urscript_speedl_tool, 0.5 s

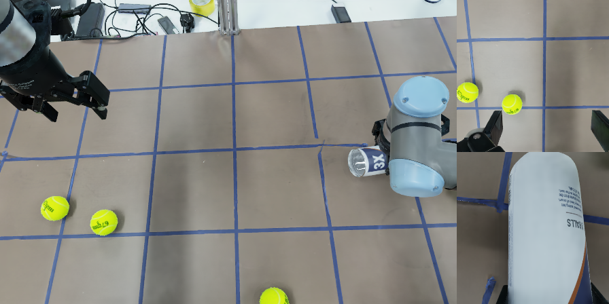R 362 736 295, 20 98 3, 20 -1 -98, 73. L -295 440 274, 1 100 1, 100 -1 2, 87. Camera 799, -6 91 41, 100 6 0

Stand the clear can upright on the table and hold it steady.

speedl(in_tool([0.010, -0.001, -0.059, 0.00, -0.53, 0.00]), a=5) # right
rq_move(157) # right
speedl(in_tool([0.000, 0.000, 0.000, 0.00, 0.00, 0.00]), a=5) # left
rq_move(1) # left
